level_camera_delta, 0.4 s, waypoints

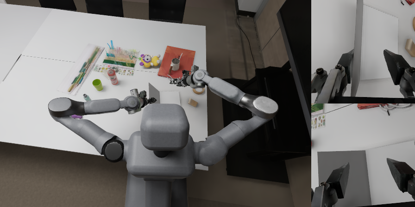R 145 1008 692, -44 81 39, 88 47 2, 61. L -9 1059 575, 43 76 48, 86 -51 5, 44. Camera 1206, 1 89 46, 100 -1 0

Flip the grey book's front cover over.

R460497508500500500499 L552480504501501511499
